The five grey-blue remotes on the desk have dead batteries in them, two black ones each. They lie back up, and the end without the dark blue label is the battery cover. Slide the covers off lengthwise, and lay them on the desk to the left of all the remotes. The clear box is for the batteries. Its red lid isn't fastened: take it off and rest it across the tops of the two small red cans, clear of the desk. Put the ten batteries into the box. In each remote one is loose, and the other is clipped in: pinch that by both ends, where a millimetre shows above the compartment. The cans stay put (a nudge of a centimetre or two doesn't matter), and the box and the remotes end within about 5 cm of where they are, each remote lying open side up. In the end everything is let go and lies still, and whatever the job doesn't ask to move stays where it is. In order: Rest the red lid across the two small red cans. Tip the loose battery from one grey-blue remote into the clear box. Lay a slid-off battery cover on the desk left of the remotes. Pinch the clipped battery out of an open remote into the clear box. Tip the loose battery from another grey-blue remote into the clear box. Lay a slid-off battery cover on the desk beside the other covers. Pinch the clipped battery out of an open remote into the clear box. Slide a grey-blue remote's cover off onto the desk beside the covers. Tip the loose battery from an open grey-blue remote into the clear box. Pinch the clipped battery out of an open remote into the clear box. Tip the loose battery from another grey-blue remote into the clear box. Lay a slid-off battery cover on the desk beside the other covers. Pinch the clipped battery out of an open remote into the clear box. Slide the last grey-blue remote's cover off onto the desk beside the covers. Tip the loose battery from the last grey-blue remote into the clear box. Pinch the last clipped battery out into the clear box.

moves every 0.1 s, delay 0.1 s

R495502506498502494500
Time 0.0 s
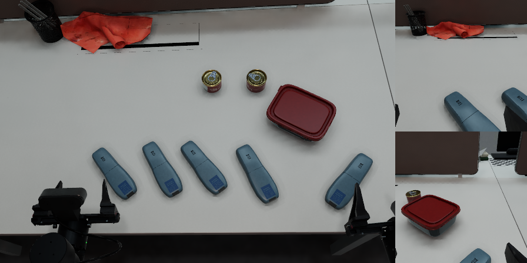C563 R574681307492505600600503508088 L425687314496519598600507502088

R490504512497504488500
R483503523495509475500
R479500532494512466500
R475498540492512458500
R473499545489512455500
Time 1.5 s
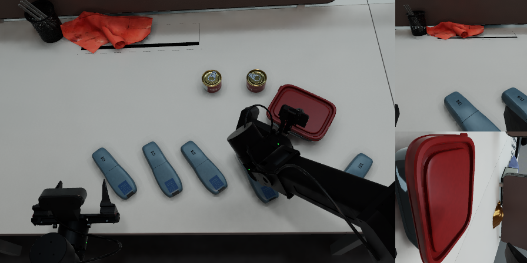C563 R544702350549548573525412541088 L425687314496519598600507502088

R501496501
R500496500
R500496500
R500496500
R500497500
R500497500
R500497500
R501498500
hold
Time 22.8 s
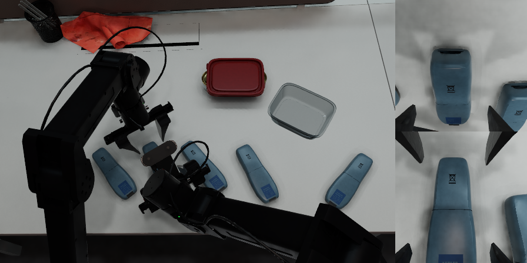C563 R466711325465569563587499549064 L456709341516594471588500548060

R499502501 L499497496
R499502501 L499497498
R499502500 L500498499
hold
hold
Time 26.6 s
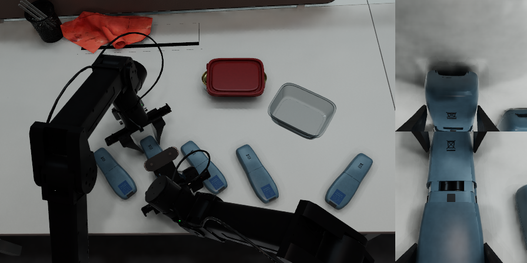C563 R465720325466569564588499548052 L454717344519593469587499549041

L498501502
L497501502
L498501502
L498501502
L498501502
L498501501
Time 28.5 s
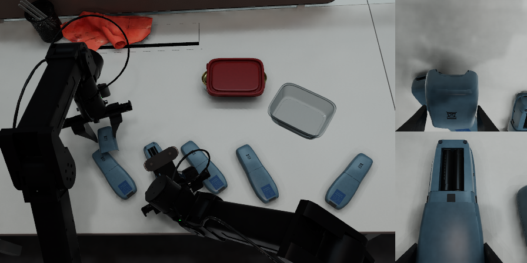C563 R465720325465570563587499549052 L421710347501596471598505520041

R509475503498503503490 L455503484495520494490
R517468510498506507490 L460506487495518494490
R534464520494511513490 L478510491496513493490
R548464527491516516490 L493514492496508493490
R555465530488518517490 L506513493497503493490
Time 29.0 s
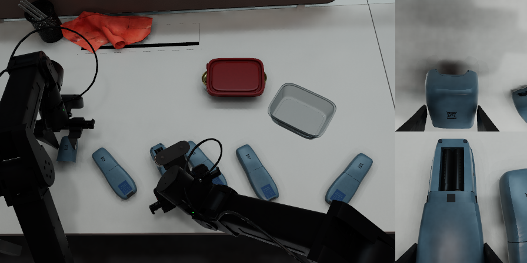C563 R476711325462576553589514543052 L399715344493594468600506495041

R554465528487517517490 L511510494498500493490
R553467526486517517490 L513506495498499493490
R554468525485517516490 L513504495498498493490
R556471525484518514490 L513502494497498493490
R557473524483518513490 L513502494498498493490
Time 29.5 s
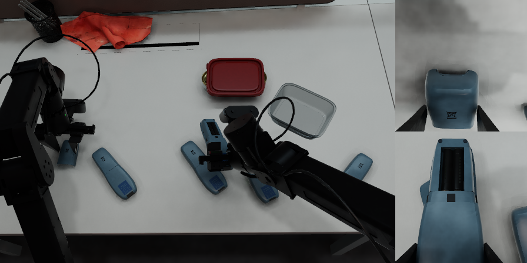C563 R503699334456581540589544510052 L399718344492594468600506492041

R558474525483518512490 L513501495498498493515
R559476525483518512490 L513501495498498493515
R560479524482518510490 L513501495497498493513
R560482524481517509490 L513498494497498493500
R556488523482518509490 L511497495498498495500
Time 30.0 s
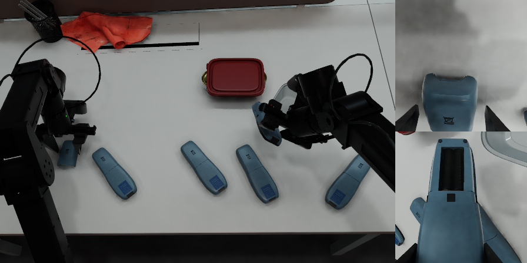C563 R531690344450583525577556469052 L400719343495594467600503493055

R552492521482519510490 L507497497499499497500
R534499517487520514490 L504498498
R516506512492522518490 L502498499
R503510512495523523490
R503507516497525525490
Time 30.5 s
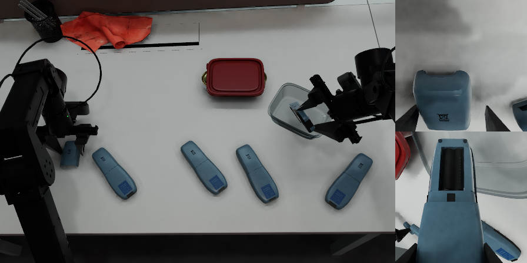C563 R544694348438575522546558433052 L402719343498594466600500493055

R502500519501528525490
R503496519502530523490
R502489519505532523490
R500484518507533524490
R503482518507533525490
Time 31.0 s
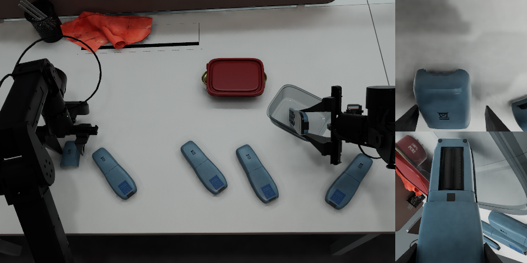C563 R544698350430551550489561422052 L402719343498594466600500493055

R507480519508534526490
R511480518509532526490
R512478516510529527490
R512480514510523522490
R511480512509517516490
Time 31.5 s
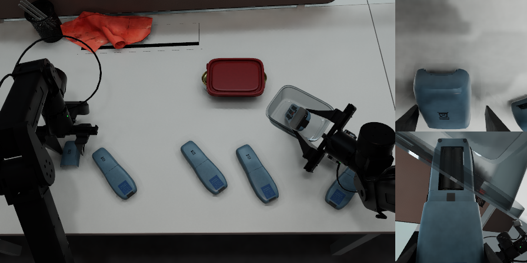C563 R545697352443526578438549439052 L402719343498594466600500493055

R510481511508511509490
R509484509506507504490
R508487508505506501490
R508489507505505501490
R508489507505505501490
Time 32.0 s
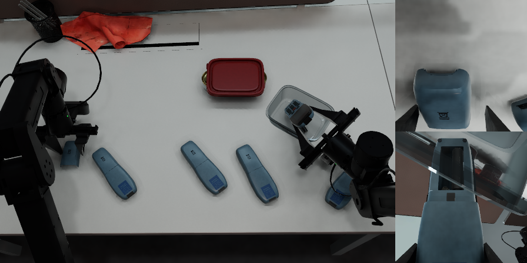C563 R545695353446520582432546443052 L402719343498594466600500493055

R507489507505505500490
R506491506504504500490
R504494504503502500490
R502495502
R501498501
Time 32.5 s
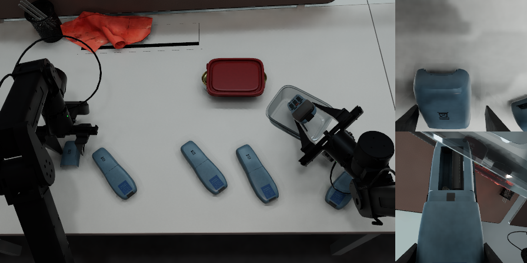C563 R546693355449516584430548448052 L402719343498594466600500493055

hold
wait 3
R499500500499497495490
R499500500498493489490
R498502497497484479490
R497504495495478471490
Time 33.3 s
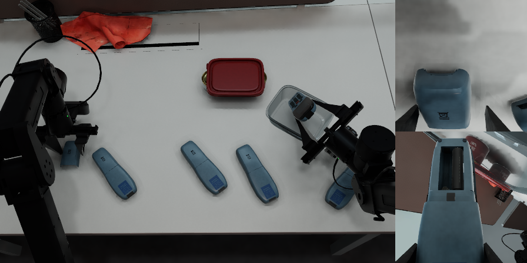C563 R546691356445523580441556442052 L402719343498594466600500493055

R496507492495470466490
R496510489495464465490
R496511485495460466490
R496512483495458468490
R497502479498459467490
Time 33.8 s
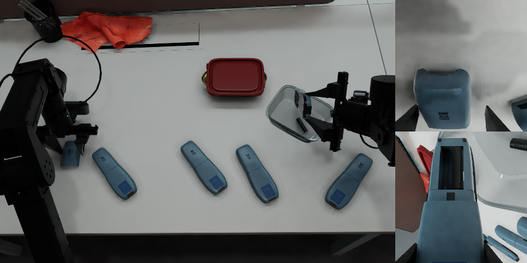C563 R546691357434560546511568427052 L402719343498594466600500493055

R498491477501460465490
R485489475508464468490
R473495473511468472490
R454503472516475479490
R442503474523479485490
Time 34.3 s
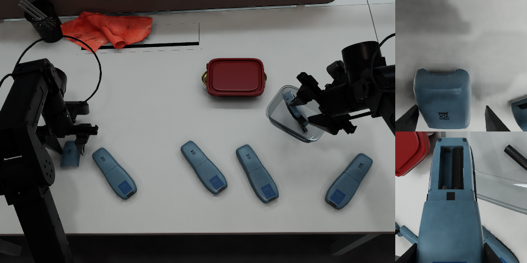C563 R537689348451583526573555460052 L402719343498594466600500493055

R435507478526481488490
R436511482526483487490
R439514483526485486490
R439515483526485485490
R440516483525486484490
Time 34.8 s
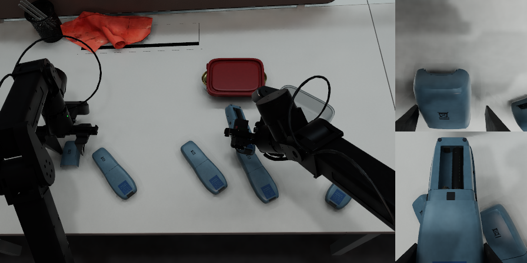C563 R504695337458579545589544507052 L402719343498594466600500493055

R440520484524486482490
R443525483523487481490
R443525484522488480490
R447523487521490481490
R453523488519491482490
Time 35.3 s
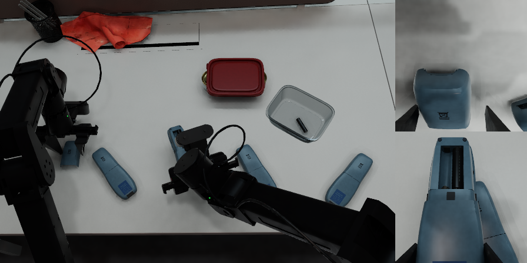C563 R474708327466571562591509540052 L402719343498594466600500493055

R471522493513495487490
R486520498509498491490
R496516501505500495490
R502513504503501498490
R502509503 L500490500
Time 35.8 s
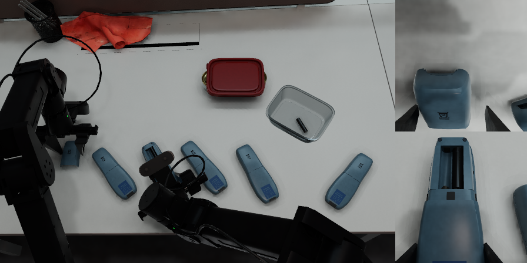C563 R464719324470567568588493547052 L402719343498594466600500493055

R503507502 L500481500
R504505502 L503468499500501499500
R505505500500501497490 L506460498500502499500
R505505500500501497514 L532475495504515495500
R505505500500501497513 L556494493508528491500
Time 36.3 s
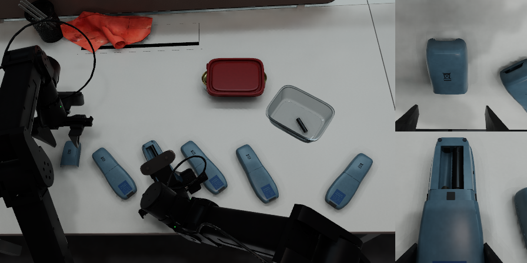C563 R464719325469566569589494546053 L405706342497595468599499489055

R506497500500501497511 L573507498511536489500
R505486500500501497500 L572509502514537489500
R505479498505505501481 L569509502514537492500
R504474496510509506480 L569508502514537493500
R505482493515513510460 L563507503513534495495
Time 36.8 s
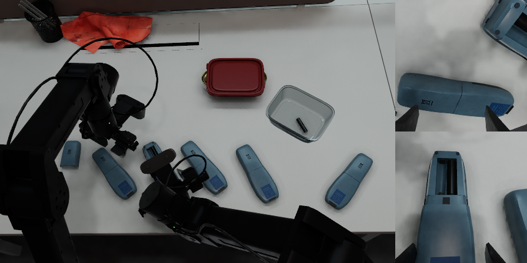C563 R466714325472561574591492541046 L440709339498599487575493434055

R505488492518516513467 L557506503512531496495
R505491495515514512468 L540505503509522498500
R504493498511510510484 L526504503507515499500
R504497500506506505500 L511502504504507500500
R503499501502503502500 L503501504503503500500
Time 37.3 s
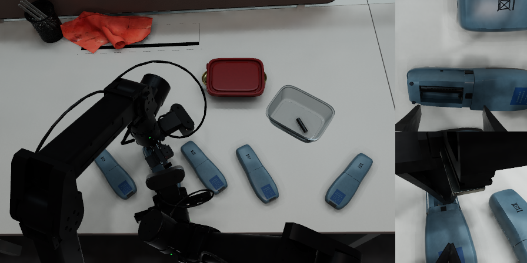C563 R466710323477540589597500525000 L458710338500600499549499413051

R502501499 L500501503
R502502499 L500501503
R502502499 L500501503
R502502499 L500501503
R502501499 L500501502
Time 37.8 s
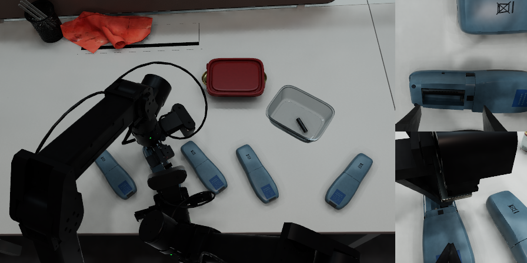C563 R467710323478540589597500524000 L458710339500600500548500413051

hold
hold
hold
hold
R497505500501502500500 L497506502499501500500
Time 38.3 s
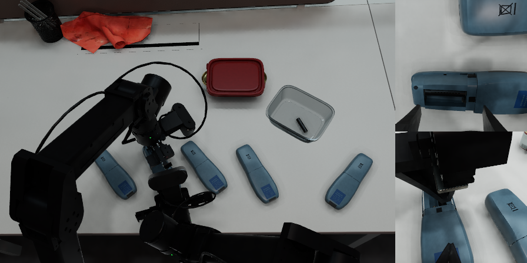C563 R467711322478541589597500524000 L458710339500600501548501412051

R493511500 L495511504500502500500
R493515500500502500500 L495514503
R496513501 L496513503500502500500
R498510501 L499512502
R499510501 L501511501
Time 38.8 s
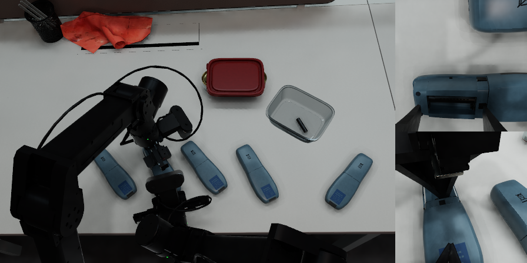C563 R465716322480540589598499522000 L456715341500600501546501411051

R499506501 L501510501
R499503501 L501511501
R499503501 L501510501500500500488
R499503500 L501509501500500500488
R499503500 L500510501499500500492
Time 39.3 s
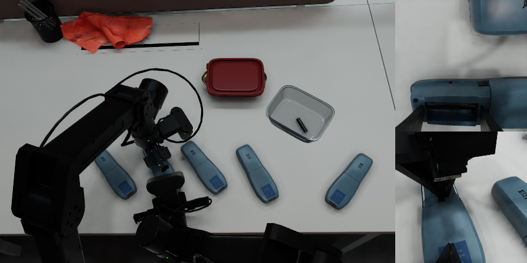C563 R465717323481539590598500521000 L456716341500600501546501411042

R500503500 L500509500
R500503500 L501508500
R500503500 L501509500
R499503499 L501509500499500500507
R499503499 L501508500
R500503500 L501504500
R500503499 L501500500
R500502499 L501496499
R500502499 L500492499
R500502499 L500486499
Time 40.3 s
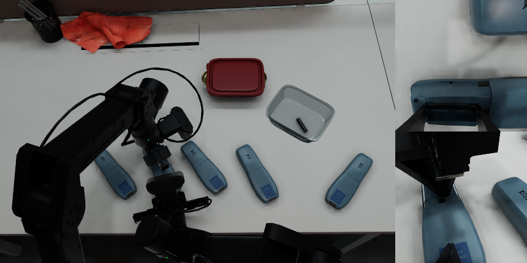C563 R465717323481539590598501521000 L456716341500600500546500411042

R500502499 L500481499
R501489499 L500478498
R501476499 L501478498
R502476500 L501487499
R500478502503502502500 L501495497
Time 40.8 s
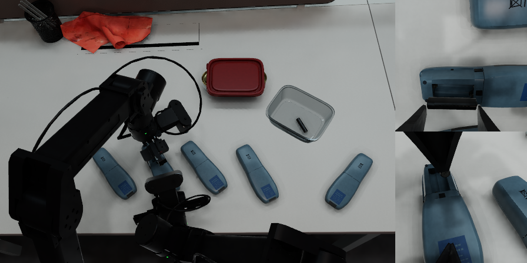C563 R465715322480543588597498523000 L456708341500600500546500411042

R499484503503502503500 L501498498
R499485503503503503500 L501498499
R499484503503503504500 L501498499
R499484503504502504500 L501498499
R500487503503502503500 L501498499
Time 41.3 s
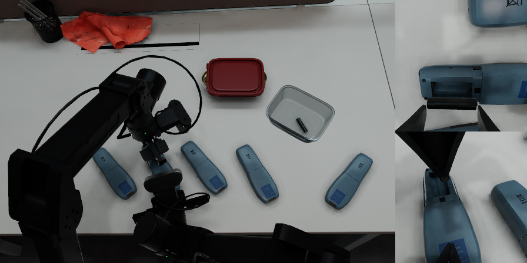C563 R465713322480542588597499523000 L456708341499600500546500411042

R500491502502502502500 L501498500
R500496501
R500498500
hold
hold
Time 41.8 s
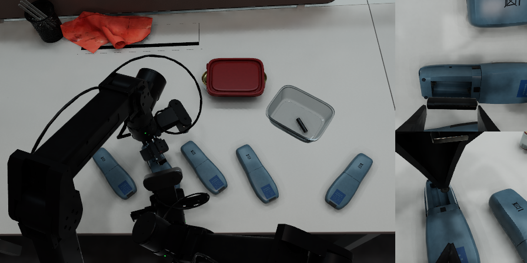C563 R465711322481540589598499521000 L456708341500600500546500411042

hold
R509498500499502500514 L509499502502499499500
R518497499498504500506 L518497504503499497500
R536496498496509501506 L536494510506497494500
R549497498495512501500 L549493514508496491500
R561496497494516501512 L561493516509495489500
R568495497493518501509 L566493518509494488500
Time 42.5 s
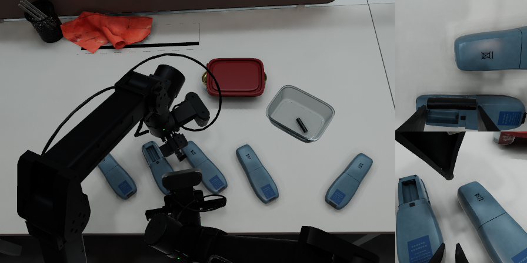C563 R481707320491545589600502508013 L474704344510599509549504413042

R571496496493519501513 L568493519509493488500
R572498495493519501510 L568494519509493487500
R572501495494519500514 L567496519509493487500
R572501494494519500509 L568497521509493487500
R572503494495519500513 L568499521509493487500
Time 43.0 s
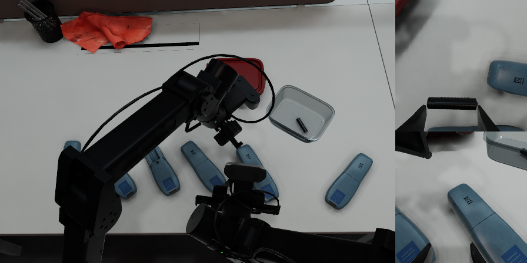C563 R518704318519555582597505475037 L510701353529592526558505419042

R572504494495519499510 L568501521509493487500
R572505493495519499514 L568503521510493486500
R571505493495519499510 L568503521510493486500
R570505492496519499513 L563503521509494487500
R570506492495518499509 L558503519508495488500
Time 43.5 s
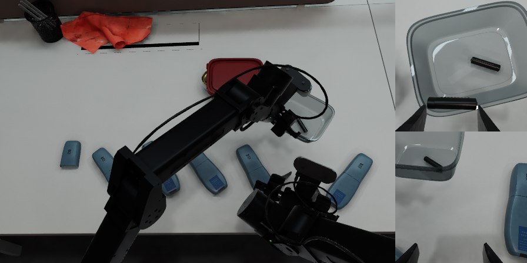C563 R549703316541558571585504448056 L540703360544581539564502423042

R557511493496515499510 L538510515506496491500
R544516494496511498506 L521518509504497495500
R522520496497505499500 L510520508503497497500
R506521499 L505521508503498498500
R500516500 L503516505
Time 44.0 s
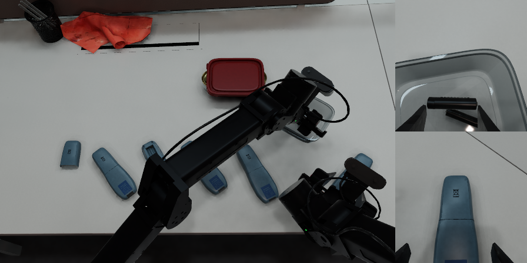C563 R567708315553558561574502433066 L551711363548576543567500425042

R500509499 L503512505
R500505498 L502505505
R501505497497499499500 L502502505
R502505497497500499500 L501501504
R501505497497500499500 L501500504
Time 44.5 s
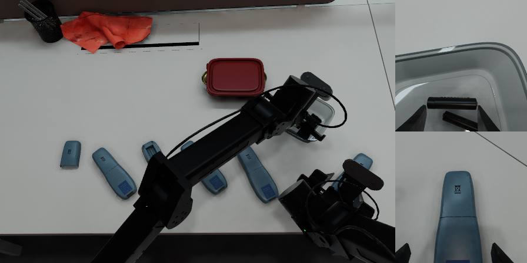C563 R567710315553559562575503434066 L551714363548576544567500426042

R501505498 L501501504
R501503499 L501500504
L500501503
L500502502
L500502501
